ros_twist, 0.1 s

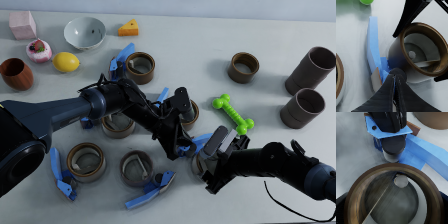R 213 -166 40, 28 36 -89, 79 -62 0, 87. L 260 -101 67, -15 -71 -69, -95 -9 30, 2. Camera 8 5 704, 46 -8 -88, -2 -100 9

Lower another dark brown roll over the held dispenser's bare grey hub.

right_twist: {linear: {x: -0.004, y: 0.003, z: 0.001}, angular: {x: 0.00, y: 0.00, z: 0.00}}
right_gripper: {position: 0.076}
left_twist: {linear: {x: 0.000, y: 0.000, z: 0.000}, angular: {x: 0.00, y: 0.00, z: 0.00}}
left_gripper: {position: 0.002}
